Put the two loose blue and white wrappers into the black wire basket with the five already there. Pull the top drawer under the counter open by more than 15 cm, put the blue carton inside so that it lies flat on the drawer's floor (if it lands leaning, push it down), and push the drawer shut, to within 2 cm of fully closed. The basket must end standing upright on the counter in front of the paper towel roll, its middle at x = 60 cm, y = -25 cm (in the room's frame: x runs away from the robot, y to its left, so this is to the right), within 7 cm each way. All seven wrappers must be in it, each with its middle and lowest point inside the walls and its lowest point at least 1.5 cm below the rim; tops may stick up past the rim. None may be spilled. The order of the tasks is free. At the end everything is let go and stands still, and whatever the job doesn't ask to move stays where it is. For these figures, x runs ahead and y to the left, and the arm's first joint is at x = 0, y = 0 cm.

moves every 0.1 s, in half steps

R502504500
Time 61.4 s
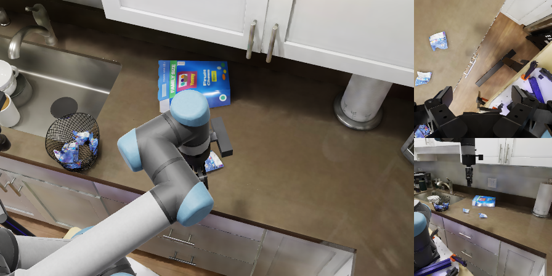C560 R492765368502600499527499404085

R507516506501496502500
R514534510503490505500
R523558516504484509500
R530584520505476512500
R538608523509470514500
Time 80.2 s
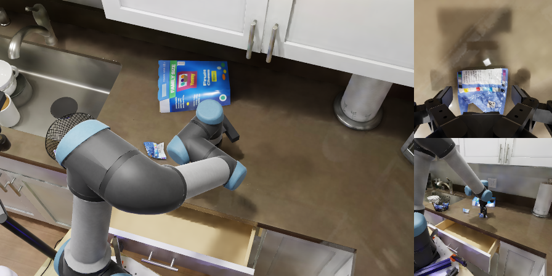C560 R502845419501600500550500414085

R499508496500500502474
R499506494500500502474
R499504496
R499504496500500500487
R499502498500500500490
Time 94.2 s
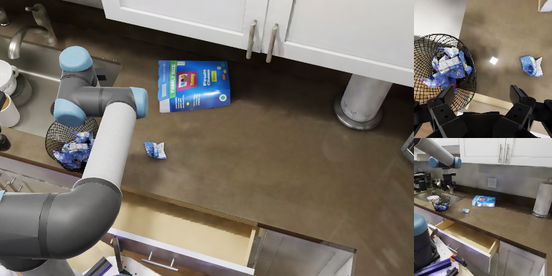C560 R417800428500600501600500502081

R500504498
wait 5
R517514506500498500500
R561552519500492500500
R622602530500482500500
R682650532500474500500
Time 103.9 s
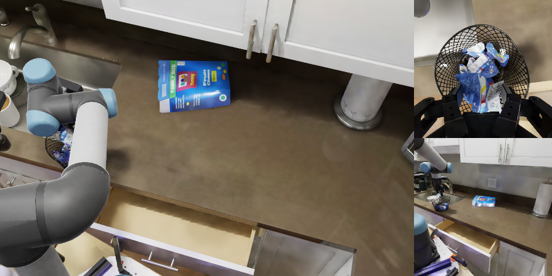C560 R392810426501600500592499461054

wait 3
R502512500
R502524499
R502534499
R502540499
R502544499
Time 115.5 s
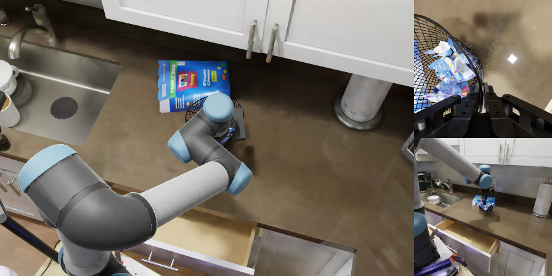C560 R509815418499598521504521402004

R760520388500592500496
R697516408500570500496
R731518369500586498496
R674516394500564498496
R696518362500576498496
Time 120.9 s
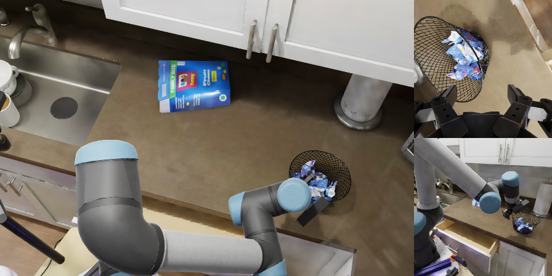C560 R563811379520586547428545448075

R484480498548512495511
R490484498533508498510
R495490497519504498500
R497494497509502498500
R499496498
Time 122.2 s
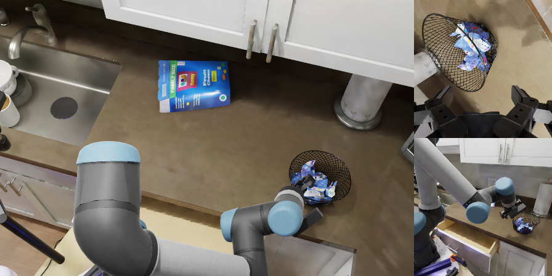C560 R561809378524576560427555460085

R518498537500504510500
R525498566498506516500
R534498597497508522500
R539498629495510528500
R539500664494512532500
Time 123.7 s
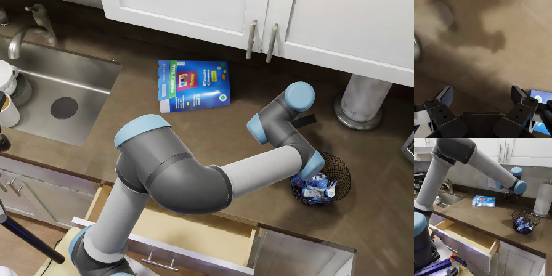C560 R561811455504588548405517475085

R382538731487520520500
R351544742485522519500
R373538694488518516500
R343544707487520513500
R316548709487522513500
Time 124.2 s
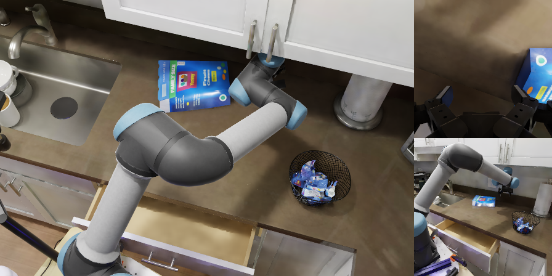C560 R543816487501591542402508485085

R347542665489518510500
R323546669489518510500
R309548662490518508500
R344540625492514506500
R333542622492516506500
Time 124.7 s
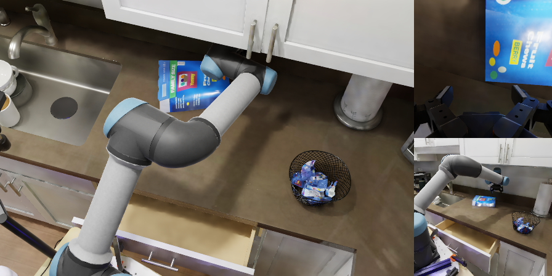C560 R520821510500593538400503493085

R331542611492516506500
R331542601493514504500
R347540587495512505500
R380534563495510503500
R418526542498506501500
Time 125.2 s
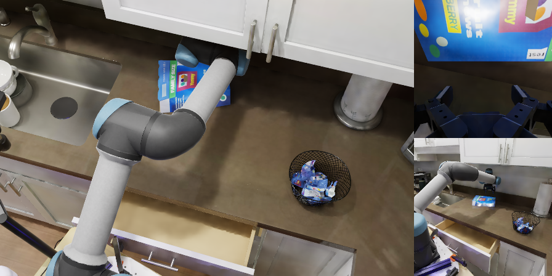C560 R497825525501594535400500501085

R449520523
R472514512
R484512506
R491510504
R493510502
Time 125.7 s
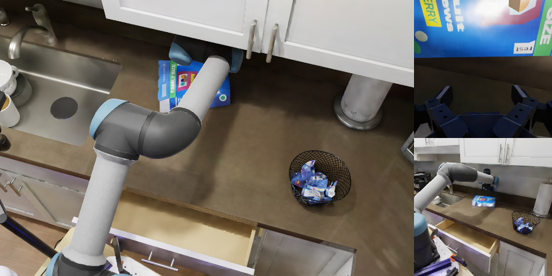C560 R491826528501594535400500502085

R495510503
R496508501
R498504500
hold
hold
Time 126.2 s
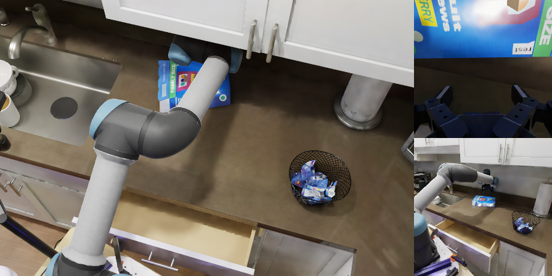C560 R490828528501594534400500502085

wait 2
R499510496
R498522493
R497532489
R497534489
R495536486
R496536485
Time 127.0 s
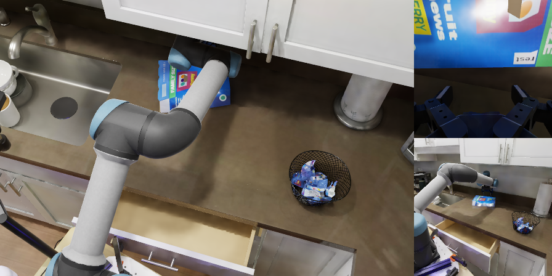C560 R490833526501594534400500502085

R496538485
R496532485
R497524479
R499516471
R499506471
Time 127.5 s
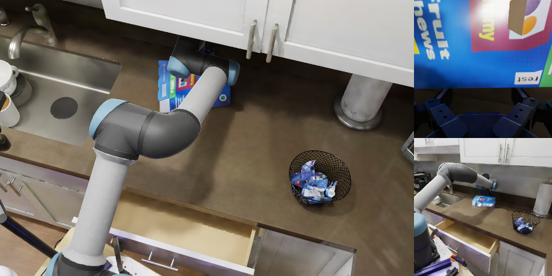C560 R489839524501594533400500502085

R500500465
R501494463
R502490457
R503488455
R503488453
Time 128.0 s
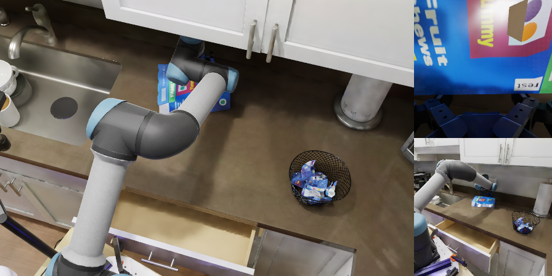C560 R488840517501594533400500502085

R505488462
R503488462
R503488462
R504488458
R503486455
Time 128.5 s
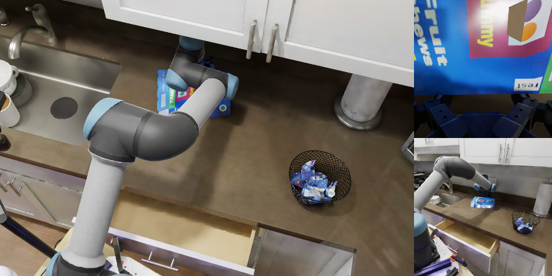C560 R488840511501594533400500502085

R503486453
R503486462
R503488462
R503488462
R504488458
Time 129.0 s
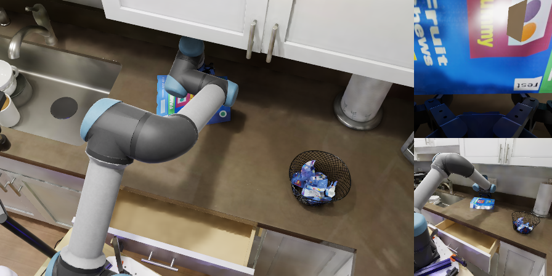C560 R488840505501594533400500502085

R503488455
R503488453
R503488462
R503490462
R504490460
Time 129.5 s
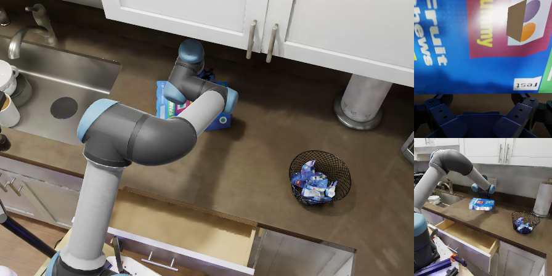C560 R488840499501594533400500502085

R502490457
R503488455
R503488453
R503488462
R503488462
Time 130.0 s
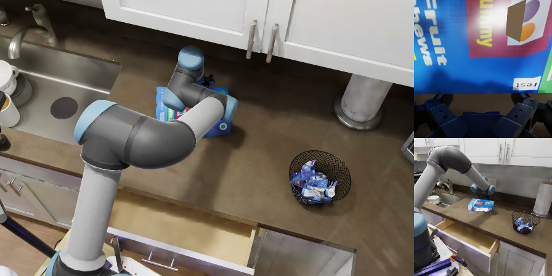C560 R488840492501594533400500502085

R503490462
R502490457
R503490455
R501490453
R503490462
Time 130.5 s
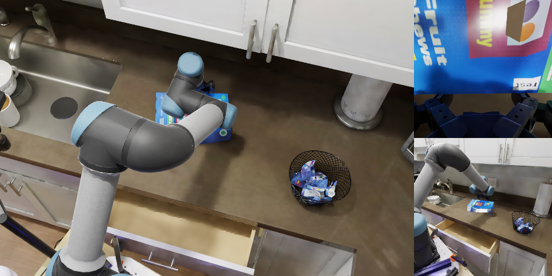C560 R488840485501594533400500502085

R503490462
R504490460
R502490457
R503490453
R501490453
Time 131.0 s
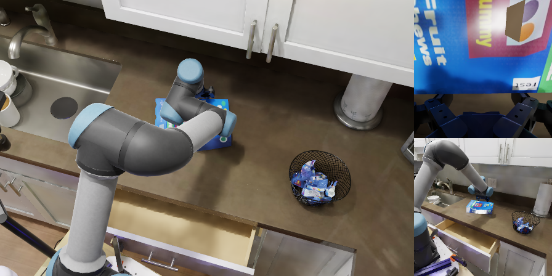C560 R488840479501594533400500502085

R503490462
R501490461
R501490461
R502490457
R503490455
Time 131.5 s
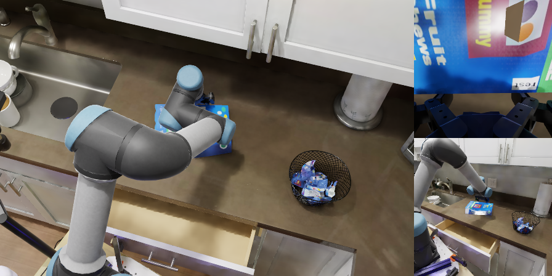C560 R487840473501594533400500502085

R503490453
R503492462
R503492462
R502492459
R502492457
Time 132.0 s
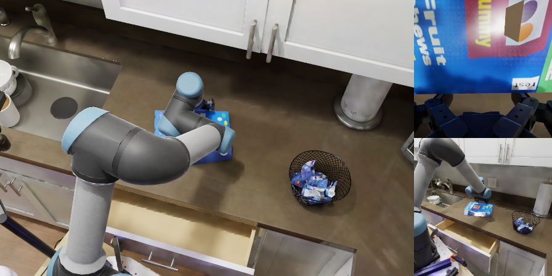C560 R487840466501594533400500502085

R503492453
R501490453
R503490462
R501490461
R501492461
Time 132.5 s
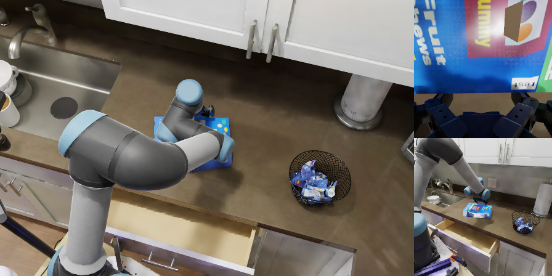C560 R487840460501594533400500502085

R502492457
R503492455
R503492453
R503492462
R501492461
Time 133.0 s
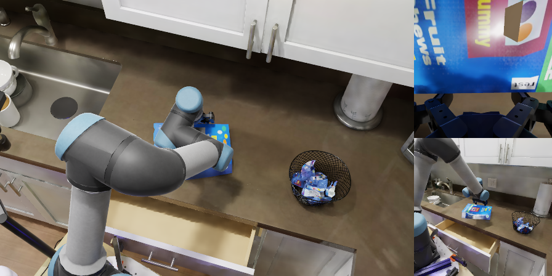C560 R487840454501594533400500502085

R501492461
R502492457
R501492455
R501492453
R501492461
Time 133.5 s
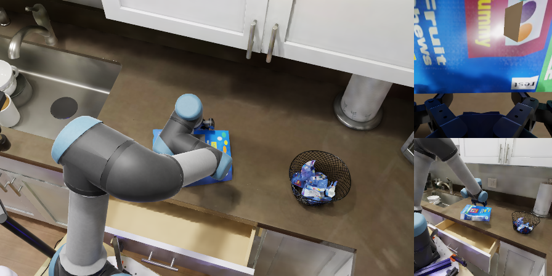C560 R487839447501594533400500502085

R501494461
R502494459
R502494457
R503492453
R501492453
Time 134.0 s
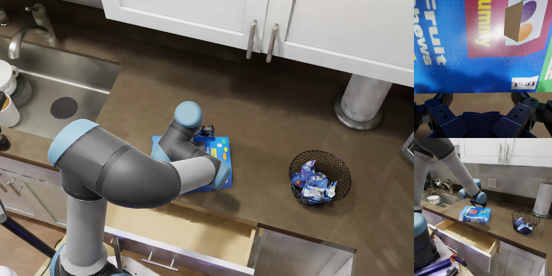C560 R487839441501594533400500502085

R501492461
R501494461
R501494461
R502494457
R503494455
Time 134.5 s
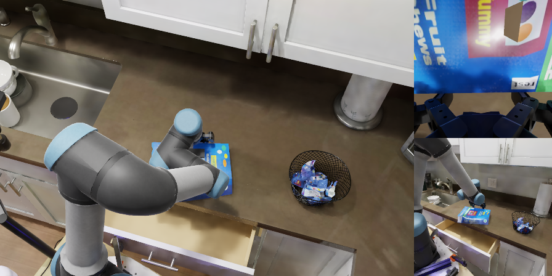C560 R487839434501594533400500502085

R501494453
R501494461
R501494461
R501494461
R502494457
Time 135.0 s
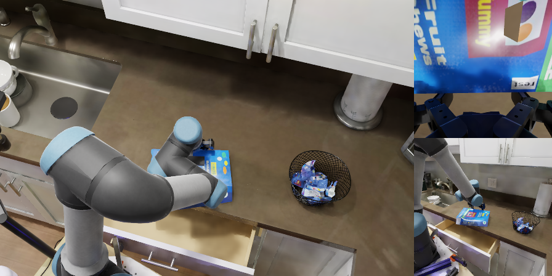C560 R487839428501594534400500502085

R501494455
R501494453
R501494461
R502494474
R502494484
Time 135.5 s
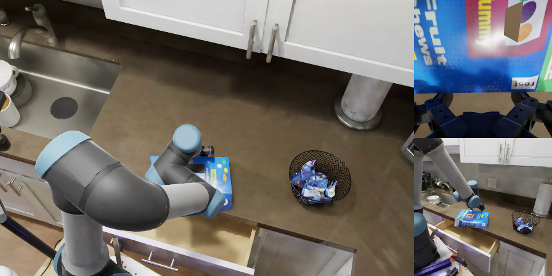C560 R487839422501594534400500502085

R503446488
R503400486502502500500
R505372452504504509500
R509358420504506517500
R513360388506506524500
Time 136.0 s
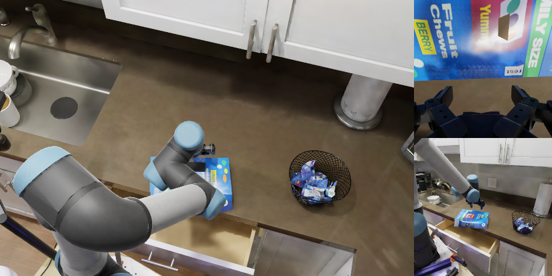C560 R487826417498594534400497503085

R509394403505506522500
R510400391506506524500
R510400383508506525500
R511392369507508529500
R512384357509508531500
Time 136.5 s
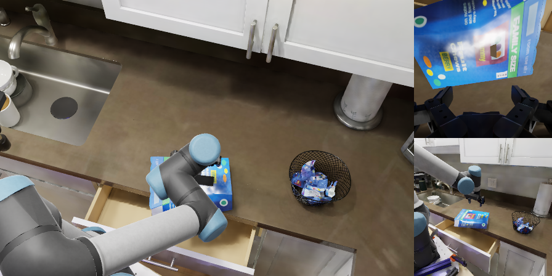C560 R489810399486592537402483506085

R507408386506508524500
R507404384508508525500
R508400381508508525500
R511390369508508527500
R509412395507506522500
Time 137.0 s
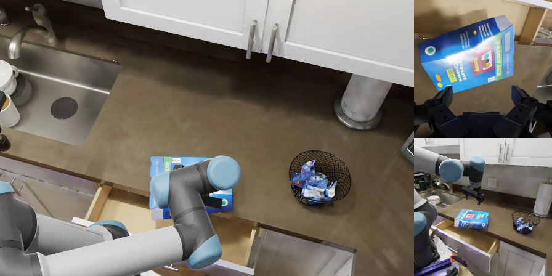C560 R491796381475588540405469509085

R505436427505504514500
R502460459504502507500
R503478480
R502486492
R503492497
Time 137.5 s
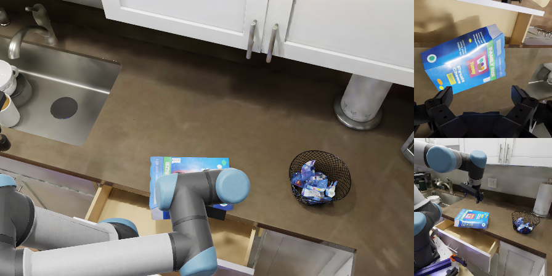C560 R491790374471586542407464510085

R502494499
hold
hold
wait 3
R502508500499502504500
R509528496499502514500
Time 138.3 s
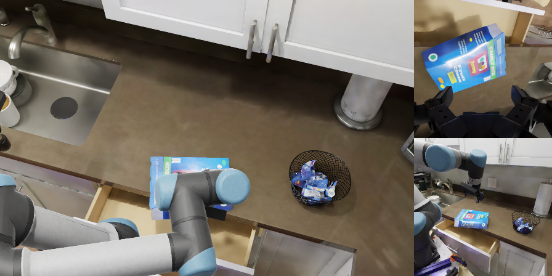C560 R492789373471586543407464510085

R519554490498506526500
R529588482499508545500
R535618475499512562500
R533644467504516577500
R526658459507518588500
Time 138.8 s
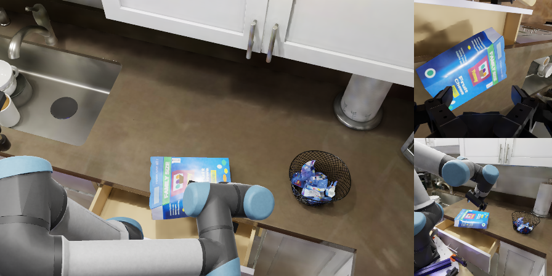C560 R496803371454577544419443514085

R515664456514522596500
R501660455519526599500
R488650456523530600500
R476632461526532597500
R469612468525532591500
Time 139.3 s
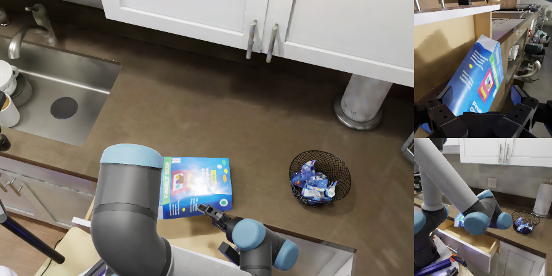C560 R498826364430543558458411516085

R465590475526530580500
R467568482523526565500
R474546488519520550500
R481528493513512532500
R486514497508508518500
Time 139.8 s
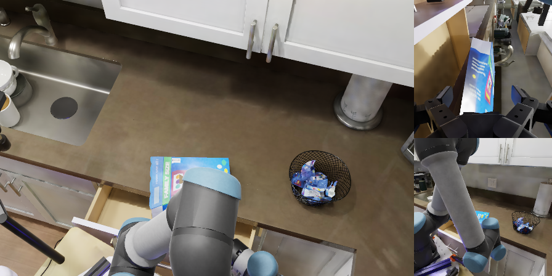C560 R494836362429515569488401509085

R490506500503504511500
R494502501502502507500
R494500501
R496500501
hold
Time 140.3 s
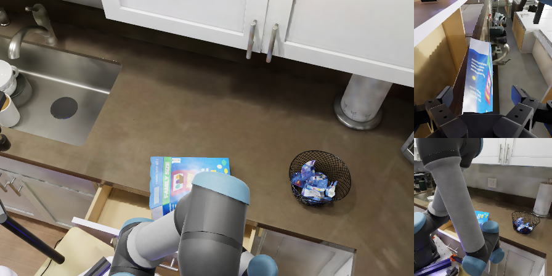C560 R493836361430510570493401507085

hold
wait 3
R494502507502500500500
R486506515505500503500
R478510523507500506500
R473512526508500508500
